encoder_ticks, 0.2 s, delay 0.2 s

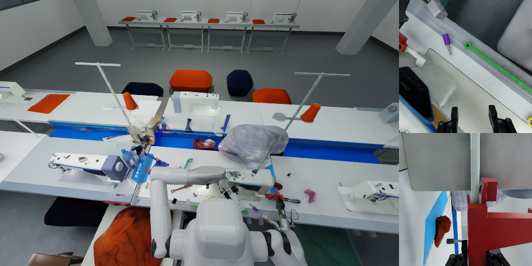R joints -53 33 15 -93 -51 -9 -42, 282 -488 80, 100 -10 -1, 1 -1 100, 19. L joints -97 14 89 -107 -23 30 -63, 261 -135 231, -5 -42 -91, -49 80 -34, 43. Camera -42 72 1210, 64 0 -77, -1 -100 -1
1443,2426,2223,993,1469,1950,1574,19,943,2212,3061,830,1785,2387,1333,43

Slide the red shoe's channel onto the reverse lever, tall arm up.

1437,2404,2203,948,1450,1987,1589,7,943,2212,3061,830,1785,2387,1333,43
